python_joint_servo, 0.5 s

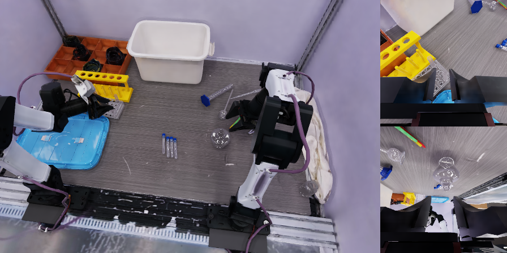R joints -9 105 83 -76 -19 65, 302 -258 124, -8 35 -93, -96 -27 -2, 51. L joints 7 90 25 42 52 23, 353 222 91, 66 -71 -24, -75 -66 -8, 29. Camera -171 -168 828, 53 7 -85, 13 -99 0
right.servo_j([-0.154, 1.832, 1.443, -1.328, -0.338, 1.133])
right.gripper.move(0.051)
left.servo_j([0.123, 1.575, 0.442, 0.728, 0.915, 0.405])
left.gripper.move(0.029)

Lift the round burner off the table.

right.servo_j([-0.077, 1.817, 1.412, -1.338, -0.344, 1.136])
right.gripper.move(0.050)
left.servo_j([0.127, 1.520, 0.436, 0.735, 0.912, 0.401])
left.gripper.move(0.030)
